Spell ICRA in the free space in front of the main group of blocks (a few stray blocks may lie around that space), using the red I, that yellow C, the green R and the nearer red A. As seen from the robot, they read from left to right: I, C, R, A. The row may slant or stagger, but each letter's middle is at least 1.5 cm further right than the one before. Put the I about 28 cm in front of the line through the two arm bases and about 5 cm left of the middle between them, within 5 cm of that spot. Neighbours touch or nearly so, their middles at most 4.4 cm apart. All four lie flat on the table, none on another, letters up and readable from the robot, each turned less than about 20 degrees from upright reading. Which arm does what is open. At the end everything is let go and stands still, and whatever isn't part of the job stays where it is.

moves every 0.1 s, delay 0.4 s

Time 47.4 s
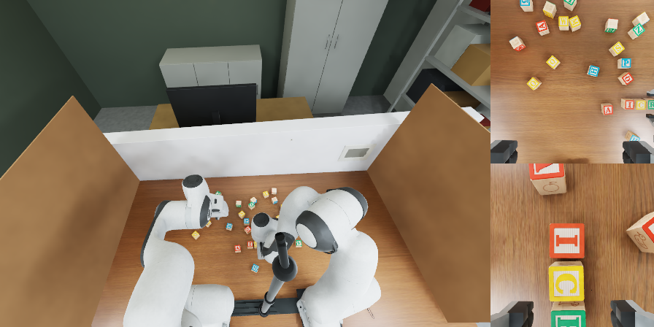C551 R508779342500600500497500600057e555634310 L450719349500600496600500502078e452630237

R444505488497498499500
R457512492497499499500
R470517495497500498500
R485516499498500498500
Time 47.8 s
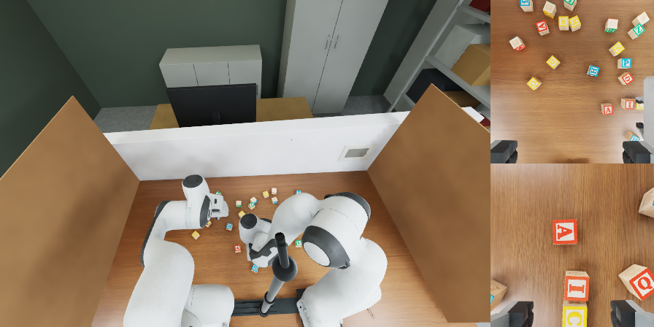C551 R492772338499600503491497600057e553632304 L450719349500600496600500502078e452630237

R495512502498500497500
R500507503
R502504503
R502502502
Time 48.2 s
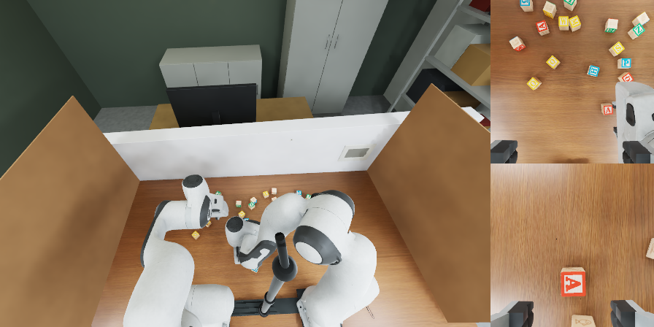C551 R480774335498600501490499599057e548635307 L450719349500600496600500502078e452630237

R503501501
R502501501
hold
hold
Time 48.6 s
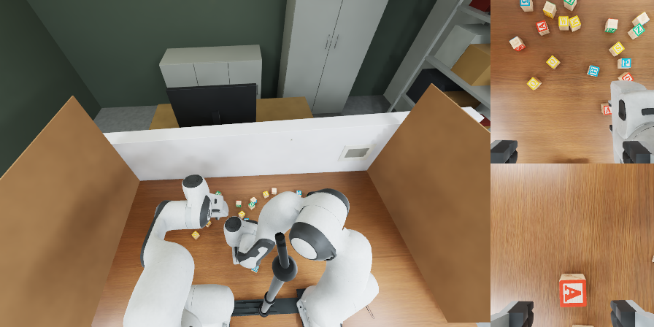C551 R480776335498600500490500600057e547637310 L450719349500600496600500502078e452630237

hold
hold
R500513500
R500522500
